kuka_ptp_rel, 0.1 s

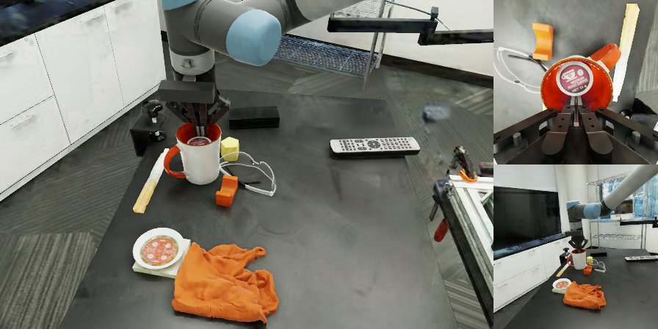R joints -212 -61 92 -125 -96 -120, 614 -256 102, -1 -12 -99, 100 -3 -1, 1. Camera 487 404 577, 4 -76 -65, -100 -6 1

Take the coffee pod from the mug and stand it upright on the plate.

GRIP(0.0)
